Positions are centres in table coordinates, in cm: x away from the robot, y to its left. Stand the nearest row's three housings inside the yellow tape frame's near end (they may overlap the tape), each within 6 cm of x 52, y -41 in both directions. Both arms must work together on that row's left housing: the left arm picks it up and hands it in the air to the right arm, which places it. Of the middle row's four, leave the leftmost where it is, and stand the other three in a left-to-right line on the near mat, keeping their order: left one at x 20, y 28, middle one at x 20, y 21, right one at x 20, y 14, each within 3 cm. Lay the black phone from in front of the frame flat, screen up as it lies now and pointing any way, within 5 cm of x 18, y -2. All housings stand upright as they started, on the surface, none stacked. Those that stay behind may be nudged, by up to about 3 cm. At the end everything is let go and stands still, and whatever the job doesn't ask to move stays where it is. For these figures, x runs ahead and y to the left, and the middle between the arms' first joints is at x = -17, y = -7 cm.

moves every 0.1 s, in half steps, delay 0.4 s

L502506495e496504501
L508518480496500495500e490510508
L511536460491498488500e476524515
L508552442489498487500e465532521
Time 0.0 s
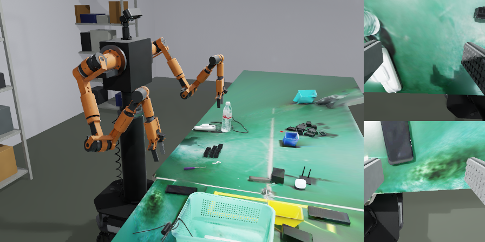C520 R473675599521597493466501406072e410655600 L566667780504600501466502406073e516642803

L499564423484500487500e458536524
L488570411479500489500e448540528
L473572397475500490500e443540530
L457566394472500493500e441538530
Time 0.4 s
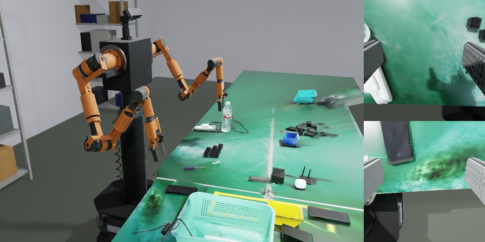C520 R473675599521597493466501406072e410655600 L567673773510599496467499405073e512645804

L442560394471502498500e441534530
L437546404473500501500e448528528
L437534417474500503500e453522524
L449522438480500503500e463516520
